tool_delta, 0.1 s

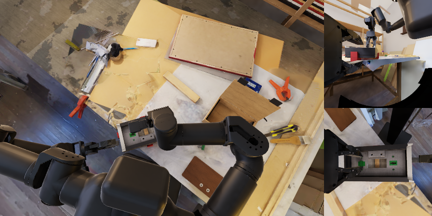R -10 882 166, -1 100 -1, -26 0 96, 40. L -226 918 90, 97 0 24, 0 100 0, 65. Camera 957, 1 96 29, 100 -1 0

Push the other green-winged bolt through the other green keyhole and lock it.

R499501468499500500501 L500500500500500500501
